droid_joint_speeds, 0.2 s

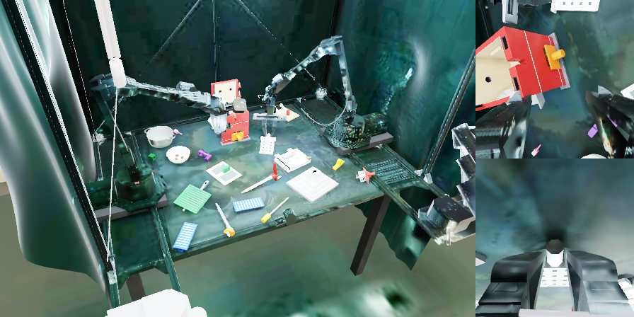R joints -43 20 28 33 52 55, 161 -156 17, -38 21 -90, -51 -86 1, 16. L joints 1 -9 32 41 38 -2, 90 76 193, 40 -54 -74, -78 22 -59, 55. Camera -1021 484 936, 73 -30 -62, -38 -93 0

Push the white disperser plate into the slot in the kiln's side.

[0.00, 0.01, -0.03, -0.02, 0.04, 0.03, 1.00, 0.00, 0.00, 0.00, 0.00, 0.00, 0.00, 0.00]
